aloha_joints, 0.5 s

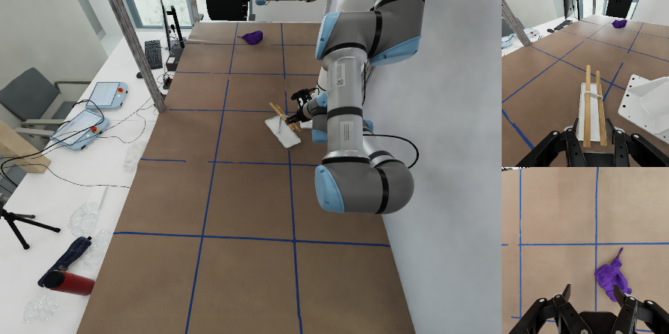R joints 89 -91 94 -89 138 5, 491 -782 203, 1 8 -100, -2 -100 -8, 87. L joints 2 -73 -130 -144 -69 -26, 198 245 168, 29 -50 -82, -86 -51 1, 56. Camera 361 1117 1010, 4 -57 -82, -100 -4 -2
[0.028, -1.272, -2.275, -2.514, -1.206, -0.459, 0.64, 1.547, -1.587, 1.641, -1.561, 2.411, 0.082, 0.99]

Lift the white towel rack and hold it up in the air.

[-0.022, -1.340, -2.236, -2.488, -1.255, -0.448, 0.65, 1.547, -1.587, 1.641, -1.561, 2.411, 0.082, 0.99]
